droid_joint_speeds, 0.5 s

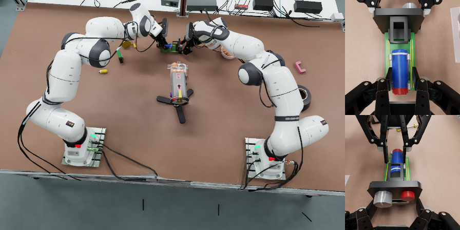R joints 27 67 6 -61 51 140 -97, 670 2 17, 2 69 -72, 100 -2 0, 77. L joints -19 55 -10 -77 -27 139 84, 665 102 40, -1 -46 -89, -100 0 1, 39. Camera -302 10 1276, 36 1 -93, 6 -100 1

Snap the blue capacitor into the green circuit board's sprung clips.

[0.00, 0.00, 0.00, 0.00, 0.00, 0.00, 0.00, 0.58, 0.01, -0.06, 0.01, -0.04, -0.02, -0.03, 0.01, 0.56]
